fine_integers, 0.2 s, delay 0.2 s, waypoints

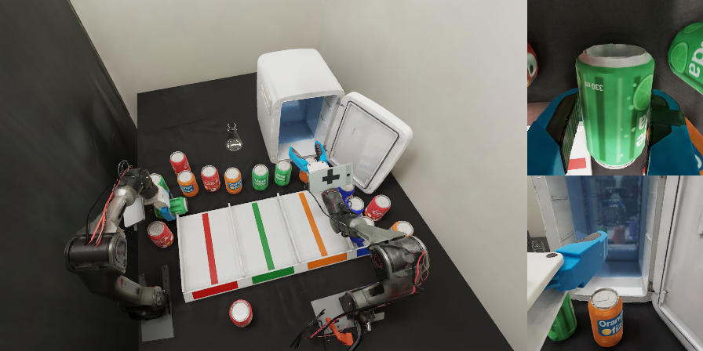R 494 -173 229, 97 24 2, 24 -97 -5, 91. L 341 329 42, 15 -4 -99, 96 24 14, 54. Camera -131 -11 971, 56 -2 -83, -1 -100 2
49356,-17284,22860,-20517,-1948,-20845,9080,34071,32933,4161,18450,23595,907,5363

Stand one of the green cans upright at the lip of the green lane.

49356,-17283,22875,-20513,-1950,-20849,9080,34523,33212,5731,18353,23359,1293,2201
